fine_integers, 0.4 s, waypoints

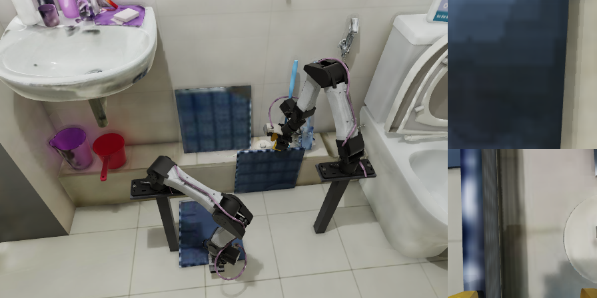R 287 -151 114, 8 49 -87, 100 -3 8, 45. L -92 161 -196, 19 -2 -98, -98 1 -19, 93. Camera -711 196 1212, 67 -7 -74, -11 -99 0
28707,-15126,11447,-19722,-19508,-5983,4490,-9239,16056,-19605,-21230,21413,-2282,9302

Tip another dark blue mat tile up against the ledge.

28468,-16689,9657,-20221,-20071,-5374,4472,-8487,17381,-19605,-20963,21099,-2133,9408
